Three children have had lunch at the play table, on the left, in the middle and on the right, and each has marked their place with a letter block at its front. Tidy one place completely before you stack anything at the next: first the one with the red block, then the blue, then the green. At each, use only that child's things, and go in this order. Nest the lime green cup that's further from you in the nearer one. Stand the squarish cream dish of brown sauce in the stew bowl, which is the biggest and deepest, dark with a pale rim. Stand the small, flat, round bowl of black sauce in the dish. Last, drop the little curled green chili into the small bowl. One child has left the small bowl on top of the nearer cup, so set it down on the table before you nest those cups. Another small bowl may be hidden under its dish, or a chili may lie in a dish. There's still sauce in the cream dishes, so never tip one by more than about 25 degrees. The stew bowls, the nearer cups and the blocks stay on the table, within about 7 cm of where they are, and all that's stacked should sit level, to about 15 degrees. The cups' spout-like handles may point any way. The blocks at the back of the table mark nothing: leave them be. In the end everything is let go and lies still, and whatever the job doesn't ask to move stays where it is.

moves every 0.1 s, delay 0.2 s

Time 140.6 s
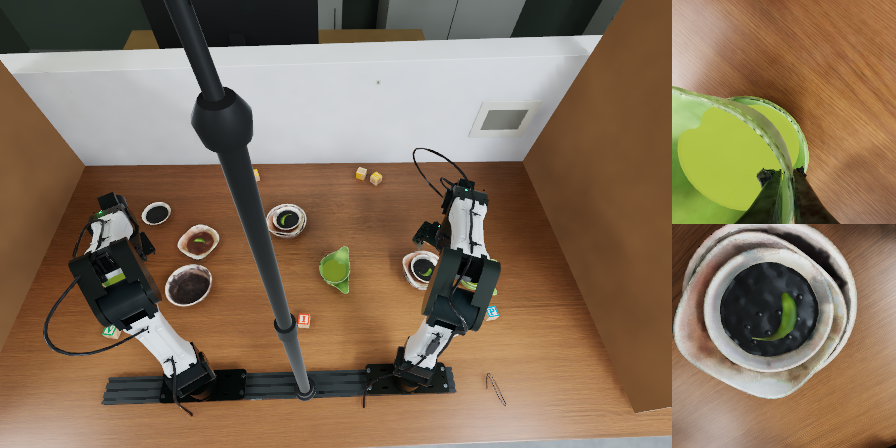C556 R573709362498600500579501439100 L366720364466594502569523569006

L506525492495500498494
L506527492495500498494
L506528492495500497494
L507528491494500497494
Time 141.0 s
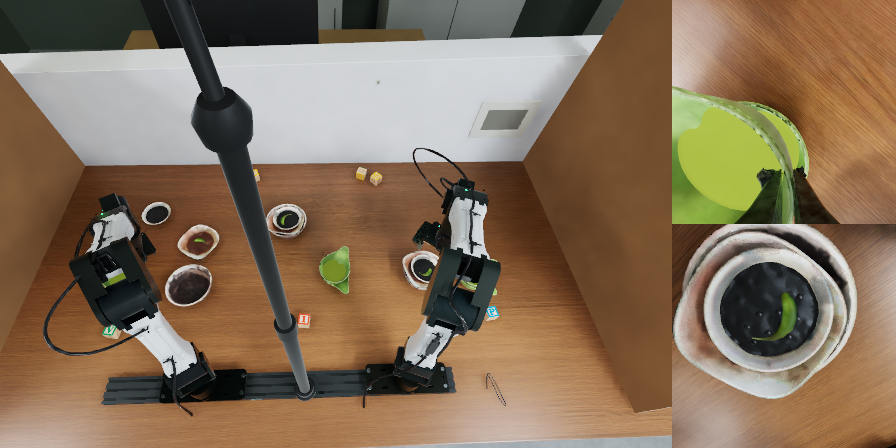C556 R573709362498600500579501439100 L366721365465594502568524569006

L507526491494501497494
L507526490494500497494
L507525490494501497494
L507524491494501497494
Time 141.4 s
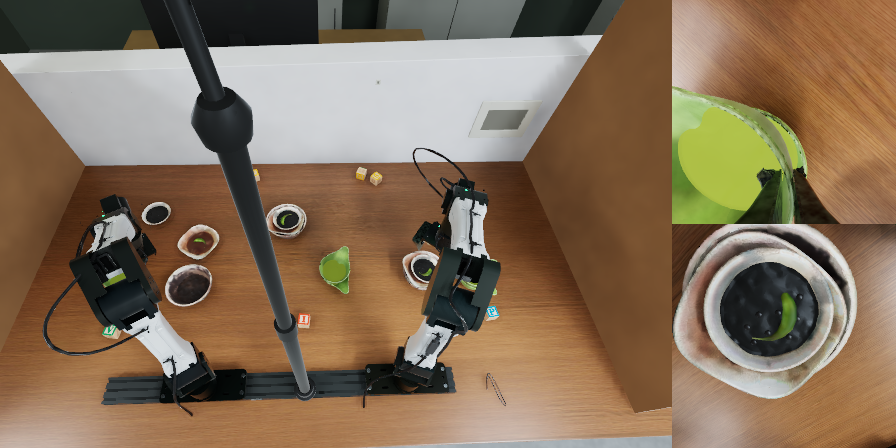C556 R573709362498600500579501439100 L365722365464593503568524569006

L507523491494500497494
L507523491494500497494
L506519492494500497494
L504512495496500498494
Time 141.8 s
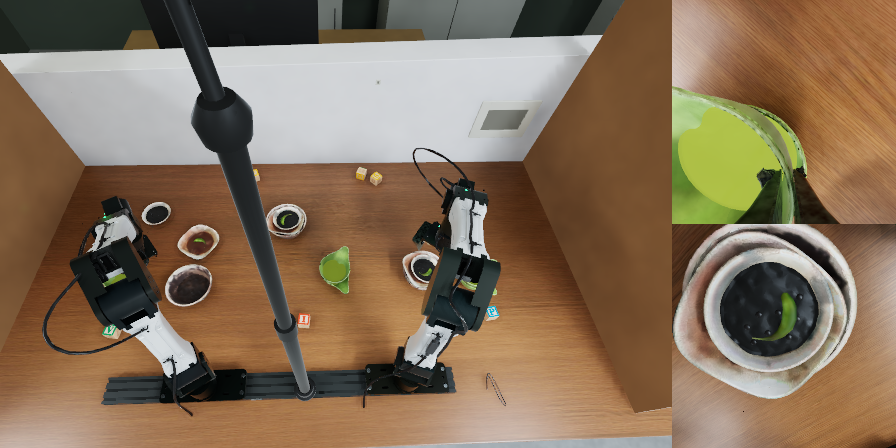C556 R573709362498600500579501439100 L366724364465594502568524569006

L501504498
L501503499
L501503499
L501502499
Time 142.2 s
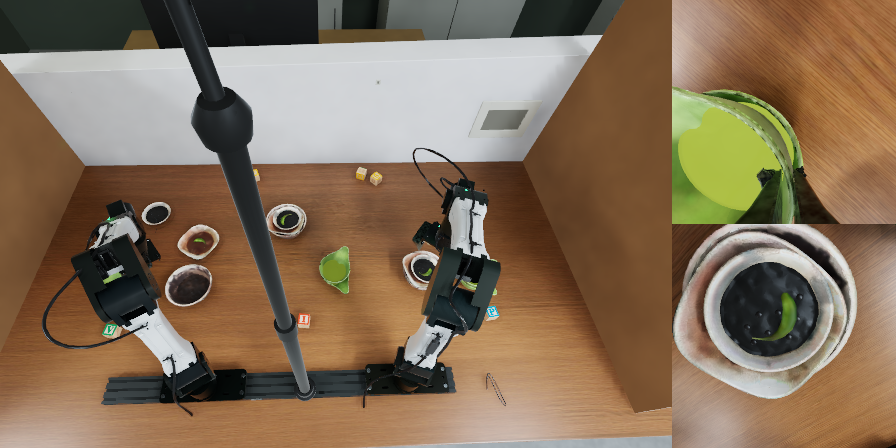C556 R573709362498600500579501439100 L367727363466594499569526568006

L501502499
L501502499
L501502499
L501502499
L501502499
L501502500
L501502500
L501502500
L501501501501500499519
L502502501501500499519
